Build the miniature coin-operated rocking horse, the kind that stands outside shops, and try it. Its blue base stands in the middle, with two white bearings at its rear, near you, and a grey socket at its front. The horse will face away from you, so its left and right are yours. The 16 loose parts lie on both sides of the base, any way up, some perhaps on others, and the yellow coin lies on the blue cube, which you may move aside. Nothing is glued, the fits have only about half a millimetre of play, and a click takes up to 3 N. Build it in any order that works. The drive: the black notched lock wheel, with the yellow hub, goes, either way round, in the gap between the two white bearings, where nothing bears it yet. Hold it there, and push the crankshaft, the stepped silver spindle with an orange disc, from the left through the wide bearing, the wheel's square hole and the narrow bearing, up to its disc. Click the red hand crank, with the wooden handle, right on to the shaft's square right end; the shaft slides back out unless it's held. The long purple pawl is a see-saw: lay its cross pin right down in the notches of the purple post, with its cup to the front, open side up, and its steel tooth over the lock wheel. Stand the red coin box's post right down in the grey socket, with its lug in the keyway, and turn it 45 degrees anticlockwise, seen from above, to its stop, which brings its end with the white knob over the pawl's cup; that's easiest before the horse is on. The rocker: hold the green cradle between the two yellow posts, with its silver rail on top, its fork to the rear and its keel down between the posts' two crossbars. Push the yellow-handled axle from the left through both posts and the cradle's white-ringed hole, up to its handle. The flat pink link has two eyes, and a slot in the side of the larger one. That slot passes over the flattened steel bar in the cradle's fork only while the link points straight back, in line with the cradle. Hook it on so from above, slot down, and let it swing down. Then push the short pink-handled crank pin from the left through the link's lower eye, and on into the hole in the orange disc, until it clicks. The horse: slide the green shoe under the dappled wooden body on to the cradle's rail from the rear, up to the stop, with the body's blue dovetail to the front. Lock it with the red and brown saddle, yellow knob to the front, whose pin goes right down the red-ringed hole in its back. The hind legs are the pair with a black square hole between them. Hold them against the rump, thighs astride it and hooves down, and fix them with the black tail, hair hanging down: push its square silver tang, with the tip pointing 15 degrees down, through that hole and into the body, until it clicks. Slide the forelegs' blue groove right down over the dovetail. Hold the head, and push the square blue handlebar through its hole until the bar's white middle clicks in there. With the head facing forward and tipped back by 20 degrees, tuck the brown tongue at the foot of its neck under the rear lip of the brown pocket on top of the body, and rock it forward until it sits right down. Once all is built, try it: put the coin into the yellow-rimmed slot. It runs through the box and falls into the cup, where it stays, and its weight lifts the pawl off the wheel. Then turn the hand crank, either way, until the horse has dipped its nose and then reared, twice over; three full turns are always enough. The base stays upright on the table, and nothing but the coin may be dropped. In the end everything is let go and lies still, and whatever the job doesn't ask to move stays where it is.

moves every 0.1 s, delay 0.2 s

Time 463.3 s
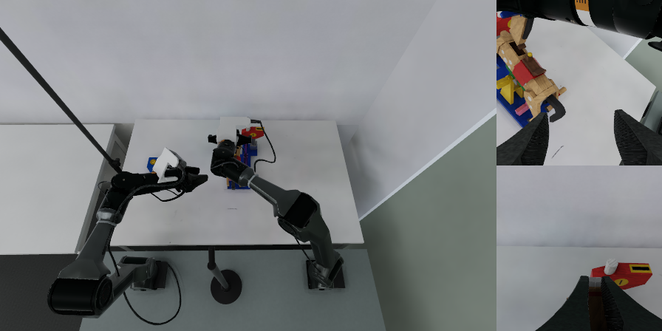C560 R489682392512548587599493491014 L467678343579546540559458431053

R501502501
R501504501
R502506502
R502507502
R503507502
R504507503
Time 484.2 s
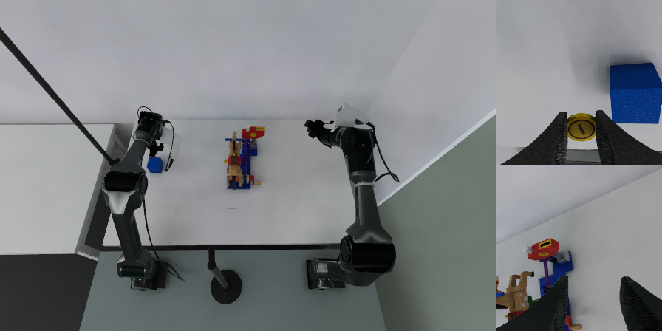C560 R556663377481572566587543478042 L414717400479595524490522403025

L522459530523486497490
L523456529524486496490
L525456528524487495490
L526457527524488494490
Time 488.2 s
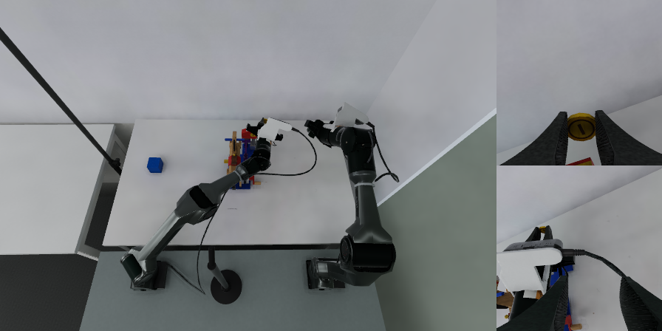C560 R556663377481572566587543478042 L523704417509527596597520485025

L488480493504493489490
L490472495506495493490
L490472497506497496490
L489474498506498499490
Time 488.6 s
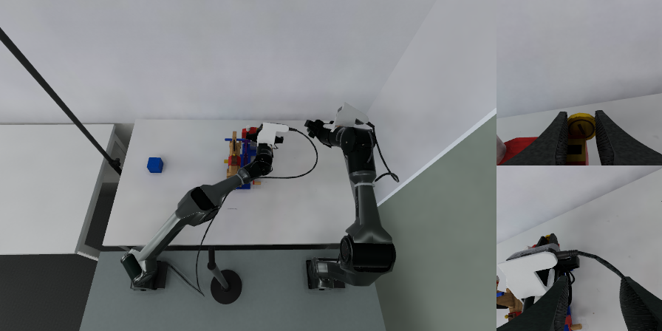C560 R556663377481572566587543478042 L521708414506529596600505493024

L487475498506498501490
L485477499506497501490
L484479499506497502490
L485479500506497502490
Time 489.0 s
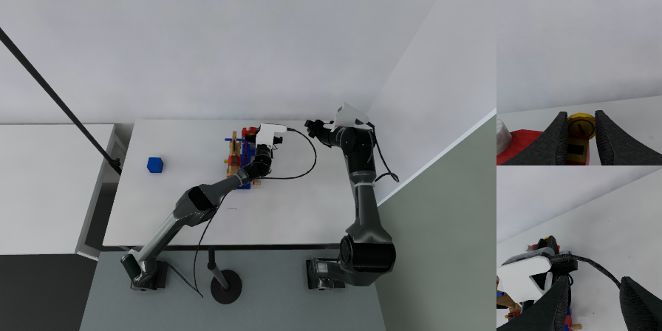C560 R556663377481572566587543478042 L521708413507529596600502492024

L486478501505497502490
L487478502505496502490
L486478502505496502490
L487478502505496502490
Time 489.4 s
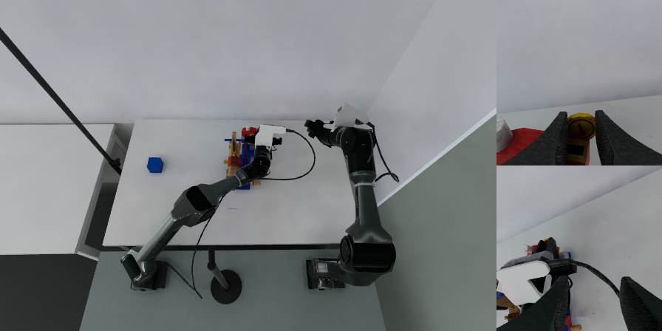C560 R556663377481572566587543478042 L520708413508528596600502491024

L486478502505496502490
L488480503505496502490
L490481503505497502490
L493482503504498501490
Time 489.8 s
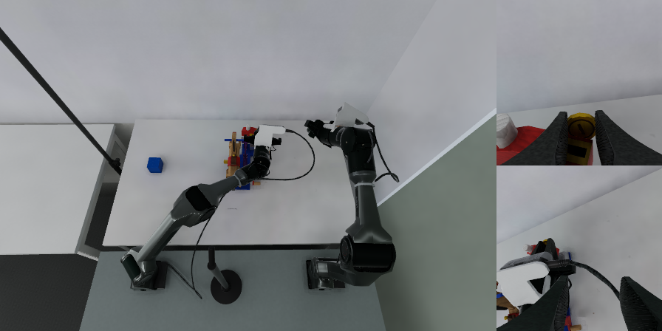C560 R556663377481572566587543478042 L519707412506528596600504493024

L496485502503499500490
L501490501
L506497499
L508500499
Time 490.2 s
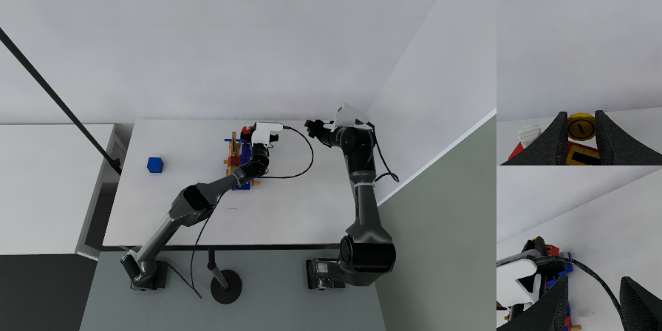C560 R556663377481572566587543478042 L515703414502525597600504497024

L507501499
L506501499
L505502499
L504502499
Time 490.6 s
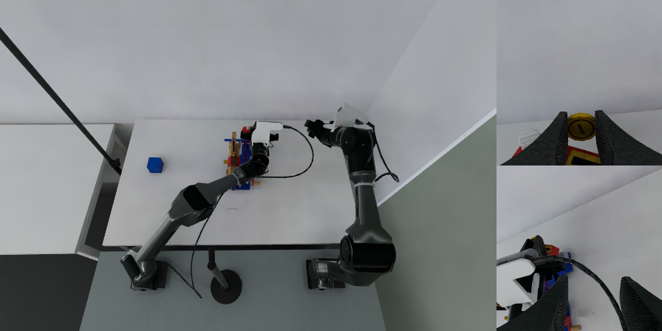C560 R556663377481572566587543478042 L516703414503524597600504496024

L502502499
L501502499
L500502500
L500502500500500500482
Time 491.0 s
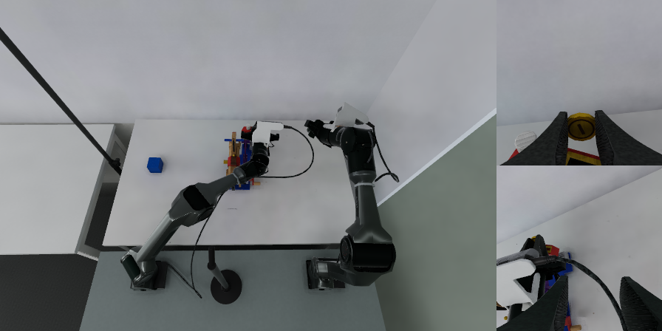C560 R556663377481572566587543478042 L517702414504524597600504495018

L500502500
L500502500
L500500500
hold
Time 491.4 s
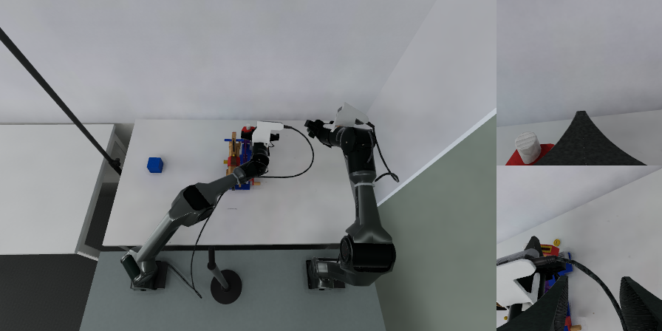C560 R556663377481572566587543478042 L517702414504524597600504495000

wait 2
L507494500500502497500
L515488499501503494500
L520480498501506491500
L522478497500507490500
